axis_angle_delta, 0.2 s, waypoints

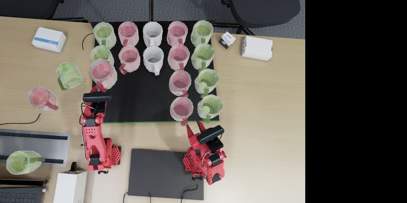R 109 -141 189, 71 37 -60, -46 89 1, 36. L 227 219 220, 87 9 -48, 10 -100 -1, 11. Camera 2 0 919, 25 1 -97, 6 -100 0

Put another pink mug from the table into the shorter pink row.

right position: 0.0 0.0 0.0; rotation: 0.45 -0.87 -0.19 0.9; gripper: 3.6
left position: 0.6 -4.6 -2.4; rotation: 0.00 0.08 -1.00 6.2; gripper: 0.0
